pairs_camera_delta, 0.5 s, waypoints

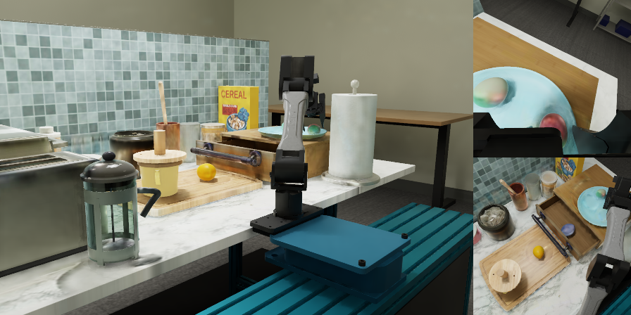R 276 -110 1552, 37 54 75, 92 -13 -36, 66. Camera 347, 0 -98 -19

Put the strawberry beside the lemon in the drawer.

position x=+3 y=+10 z=+3 rotation rx=-0.8 ry=-0.4 rz=+0.1 grip=-15
